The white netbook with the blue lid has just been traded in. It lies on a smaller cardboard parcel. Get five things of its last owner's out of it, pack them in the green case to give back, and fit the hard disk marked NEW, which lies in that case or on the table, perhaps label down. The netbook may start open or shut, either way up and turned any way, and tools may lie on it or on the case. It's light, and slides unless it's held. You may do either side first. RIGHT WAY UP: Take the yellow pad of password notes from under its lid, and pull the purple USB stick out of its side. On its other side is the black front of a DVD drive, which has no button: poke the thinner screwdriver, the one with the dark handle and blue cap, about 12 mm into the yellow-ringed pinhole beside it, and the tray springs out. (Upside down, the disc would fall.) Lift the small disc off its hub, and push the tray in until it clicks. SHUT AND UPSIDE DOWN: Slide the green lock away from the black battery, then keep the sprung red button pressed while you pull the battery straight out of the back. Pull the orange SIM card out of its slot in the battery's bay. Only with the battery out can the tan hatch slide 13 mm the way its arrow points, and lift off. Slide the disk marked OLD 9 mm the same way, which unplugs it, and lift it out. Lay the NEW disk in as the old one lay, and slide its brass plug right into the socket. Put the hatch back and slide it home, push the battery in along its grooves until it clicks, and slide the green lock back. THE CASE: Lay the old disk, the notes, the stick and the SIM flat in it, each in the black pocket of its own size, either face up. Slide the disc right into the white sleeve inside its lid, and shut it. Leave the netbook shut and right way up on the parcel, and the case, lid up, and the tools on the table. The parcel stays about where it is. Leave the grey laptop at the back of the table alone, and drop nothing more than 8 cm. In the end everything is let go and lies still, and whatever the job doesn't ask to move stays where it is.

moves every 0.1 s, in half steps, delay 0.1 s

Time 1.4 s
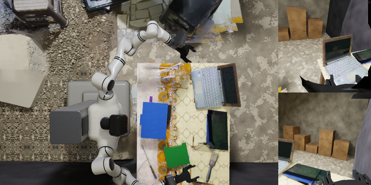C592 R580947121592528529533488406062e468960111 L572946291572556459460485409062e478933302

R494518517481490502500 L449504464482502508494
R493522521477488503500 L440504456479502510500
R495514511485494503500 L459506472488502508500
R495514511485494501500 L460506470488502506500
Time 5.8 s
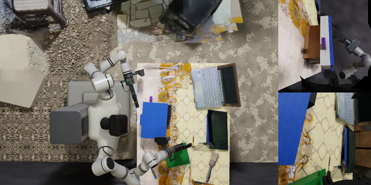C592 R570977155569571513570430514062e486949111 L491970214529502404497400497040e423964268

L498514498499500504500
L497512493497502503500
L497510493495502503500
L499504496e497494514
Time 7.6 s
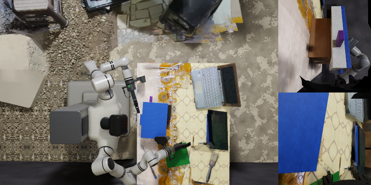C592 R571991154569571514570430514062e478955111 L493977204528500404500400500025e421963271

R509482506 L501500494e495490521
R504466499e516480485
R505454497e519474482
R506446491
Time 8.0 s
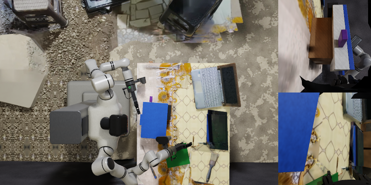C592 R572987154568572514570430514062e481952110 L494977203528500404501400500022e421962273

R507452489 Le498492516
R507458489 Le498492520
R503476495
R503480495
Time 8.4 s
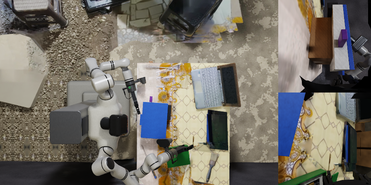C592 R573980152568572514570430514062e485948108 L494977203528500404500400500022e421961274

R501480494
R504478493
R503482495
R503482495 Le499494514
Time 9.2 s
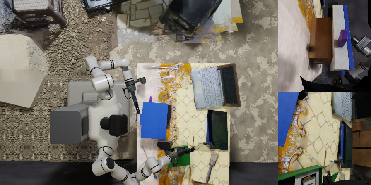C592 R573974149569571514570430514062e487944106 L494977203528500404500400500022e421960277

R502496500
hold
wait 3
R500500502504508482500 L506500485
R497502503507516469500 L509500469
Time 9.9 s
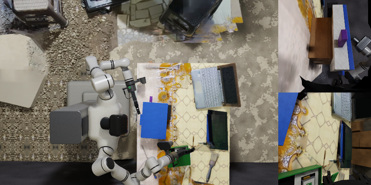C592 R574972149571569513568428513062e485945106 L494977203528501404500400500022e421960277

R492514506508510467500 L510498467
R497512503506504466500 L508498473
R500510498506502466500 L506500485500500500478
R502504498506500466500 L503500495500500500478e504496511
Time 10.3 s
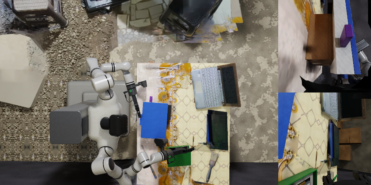C592 R575972150587548512547412507062e469958109 L495977197528501404500400499017e422961275

R500496490505500477500 L502500498500500500488e502494517
R497492485515506487500 L500500502500500500495
R501474480504502493500 L500502502500500500495
R501468469 L500502502500500500495
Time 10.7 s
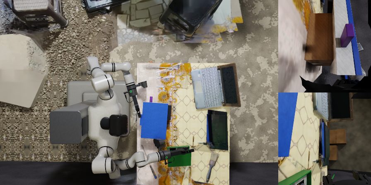C592 R575969148594533513533406504062e454967119 L495977197528500404500400500006e422961276

R505460462
R507460463
R505462458
R506466456
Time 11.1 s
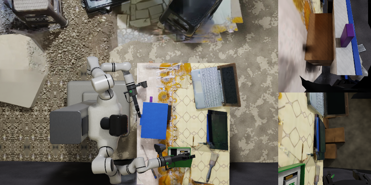C592 R576962140594533513532405504062e457963112 L495977197528500404500400500006e422961277

R507472450e507476463 Le501494513
R508476448e502476464 Le501494513
R508484446
R508488446499500504500
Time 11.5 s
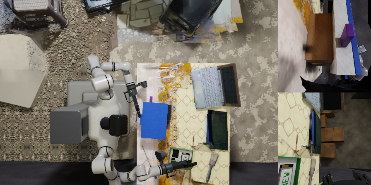C592 R577955131594532513532405504062e458958103 L495977197528500404500400500006e422960278

R507496444499500506500
R505500450498500508500
R505502460499500506500
R504506464499500506500
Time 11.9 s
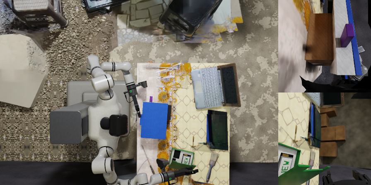C592 R579954120593535513535406505062e458951095 L495977197528500404500400500006e422960278

R502506474
R501506476
R500506500500500508500
R499506514499502514500
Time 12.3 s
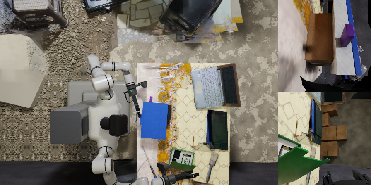C592 R580954116592537513536407506062e458948092 L495977197528500404500400500006e422960278

R500498527497500512500
R499500520498498510500
R498504518498498510500
R498504516500500510500
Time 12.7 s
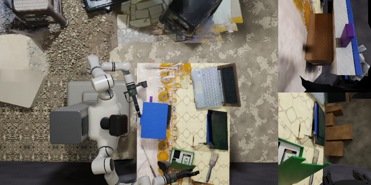C592 R580954119589545512544410506062e464945091 L495977197528500404500400500006e422960278

R498504516498500508500
R498502518498500508500
R497504512499500506500 Le502496511
R499500506 Le502496511
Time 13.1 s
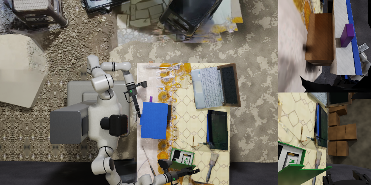C592 R579954122586549511549413506062e468943091 L495977197528500404500400500006e422960278

R498504500
R500504502
R500504502
R498506502
R498506502
R498506500
R498506500
R498506502
R498506502
R498506502
R498506500
R498506500
R498504500
R498504502
R498494502506508501500
R496484501510516500500
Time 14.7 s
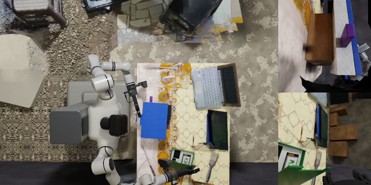C592 R579954122586550511549413505062e470943092 L495977197528500404500400500006e422960279

R495488505515524497492
R495502505517530498492
R492512506518530500485
R494508507519530498489
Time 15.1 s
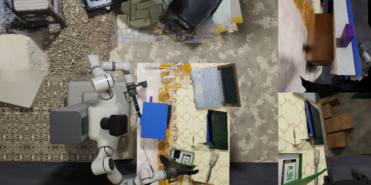C592 R578952122588548500547413486054e474946097 L495977197528500404500400500006e422960279

R494510507519532498485
R491510510519532498490
R491510510519530498488
R491510510519530498492e534484514
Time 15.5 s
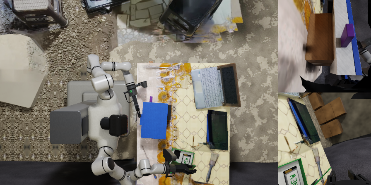C592 R577954122587547485540416464037e480951106 L495977197528500404500400500006e422960279

R492510508521532499495e545444475
R494502499515532497500
R495500495513532497500
R494504501515530497500
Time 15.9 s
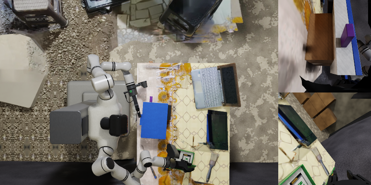C592 R575956124583549473527423442031e488944107 L495977197528500404500400500006e422960279

R491504502515530499500
R491508504516532500500
R490510510519532498500
R487514511519532498500
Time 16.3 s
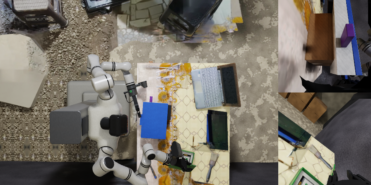C592 R573958124576552461510431428031e496938113 L495977197528500404500400500006e422960279

R485516511516528500500
R485516511515524499500
R486512509511520498500e518482520
R488510509508516500500e517478514
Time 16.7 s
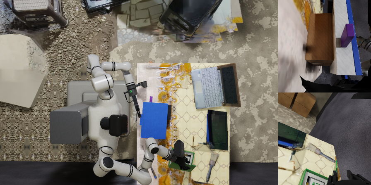C592 R570961126568556453494440420031e501936120 L495977197528500404500400500006e422960279

R490508506508514502500
R489510504508514500500
R488512506508514500500
R491510504506512501500e511478505
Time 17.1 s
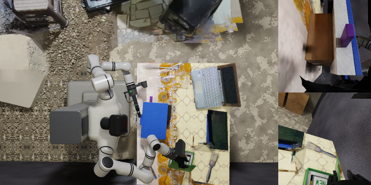C592 R569962127564559450486445418031e503934123 L495977197528500404500400500006e422960279

R495504503e511476496
hold
hold
hold
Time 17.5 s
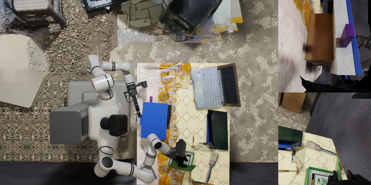C592 R568963127561560448482447417031e504931123 L495977197528500404500400500006e422960279

hold
R498514491500500500493
R496526483500500500493
R493534476500500500488
R493534476500500500491e490494465
R495522485500500500478e498484475
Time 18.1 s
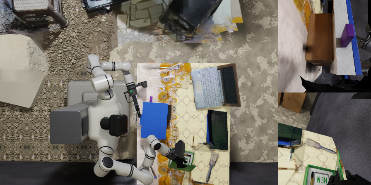C592 R567968125561560449482447417020e502933120 L495977197528500404500400500006e422960279

R498504491498500502483
R500500500500500500492
hold
hold
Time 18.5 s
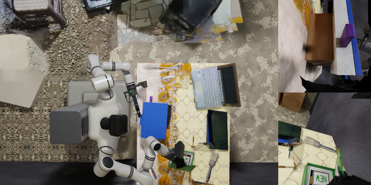C592 R566970123561560448482447417003e502931117 L495977197528500404500400500006e422960280

hold
R498498500 L500494500500500502495
R496496499504498499498 L500490500501500506495
R493492494509496498498 L502480498501500513495
R492490488513494497498e491468451 L502472498502500519495
R489488485517492496498e482462434 L506460499502500527495
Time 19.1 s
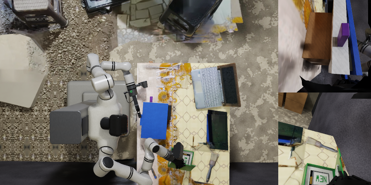C592 R565969123563562453483451414003e501931114 L496974197528503404508400500006e422958282

R488486483519490496498 L508452502503500533495
R486488478521492497498 L512450501505500534495
R487488476523490497498 L514450501505500534495
R487490476523490497498 L518452500505500534495
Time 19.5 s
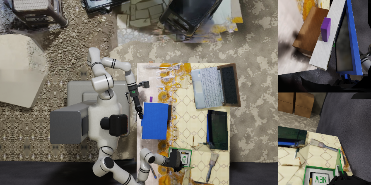C592 R563967122567566465488463408003e496927102 L498965197527509404529404499006e424954289

R487492475523490497498 L521454499505502532495
R487494476525490498498 L525456498505502532495
R489494477525490498498 L529456498505502534495
R489496477523490499498 L531458499505502534495
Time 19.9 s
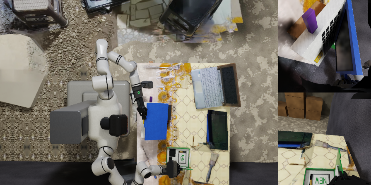C592 R560965118570570486498482402003e479927088 L503954196523519404557418497006e439946302

R491498477525490499498 L533460497505502532495
R493498476525492499498 L537462498503502533495
R493498478527492500498 L542464497503502533495
R494500482524492501498 L544466496505502534495
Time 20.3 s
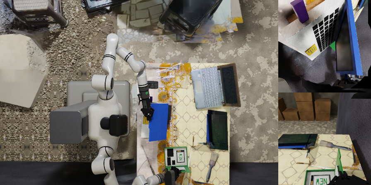C592 R559965115571571501505497400003e464927081 L509947196517525405574433496006e455937309

R495500485522494501498 L542470497505502532495
R500498492515496499498 L527482498502500519495
R499498494510498500498 L521488499501500515495
R500498498508496500498 L523488497502500519495
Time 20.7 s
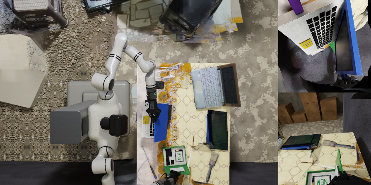C592 R557965112569571515510511401003e456928080 L517941196511530405586450495006e469928309

R501500496508498500498 L521488497502502517495
R501500496506498499498 L517492498501502513495
L513494499502500511495
R500500500504500499498 L511494498500500510495
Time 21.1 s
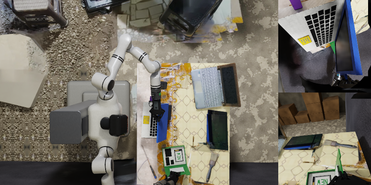C592 R557966111569570520513515402003e454928080 L522939195507532405592461494006e476924307

R500500500506498499498 L513494499500500510495
R500500498506498501498 L513494497500500510495
R500502498 L513496497502500511495
L507498497501500506495
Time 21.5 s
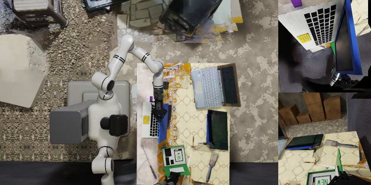C592 R558966111568570522514518403003e454929080 L524938195506533406594467494006e479922306

hold
hold
hold
R500500502502500500516 L502498498499502504495
R500500502502500500516 L506498499501502506495
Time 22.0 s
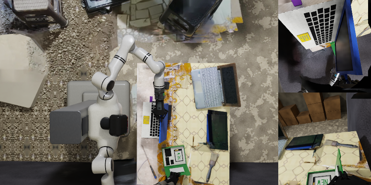C592 R558966111568570523514519403004e454929080 L525938195505533406595469494006e481921305

R500500500500500500513 L517494498501500515495
L527492498501500521495
R501482496 L538492494502502529495
R502464492 L549492493502502535495
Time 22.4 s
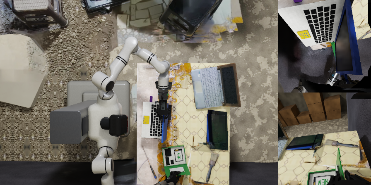C592 R557966111568570523513519403018e454928080 L530936195501534406598481494006e486919302

R489444504494490501512 L539496492502502529495
R473440519489478504512 L526498494501502521495
R482458516491482502508 L513500495502502511495
R477466519491480502519 L501500494
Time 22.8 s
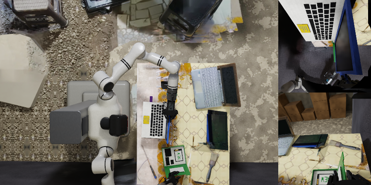C592 R555957113565571526521516404028e456922078 L538936195495534406600498494006e495916295

R464464531487472505518
R459464544485468505512
R458474550482466506500
R458492556482468506500
